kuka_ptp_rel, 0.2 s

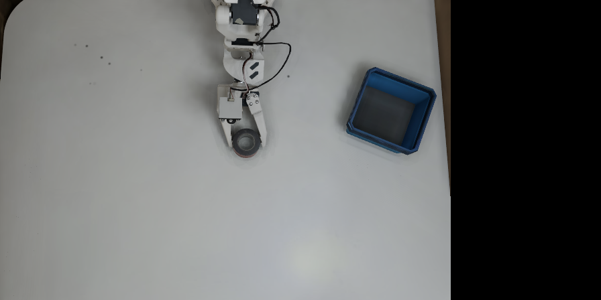R joints 5 33 69 -79 91, 233 -11 19, 91 -8 -41, -8 -100 0, 43. Camera 385 -35 723, -19 -1 -98, 3 100 -1

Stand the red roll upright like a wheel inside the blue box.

PTP_REL {A1 -0.13, A2 -30.31, A3 5.37, A4 28.17, A5 0.25}
GRIP(29.3)
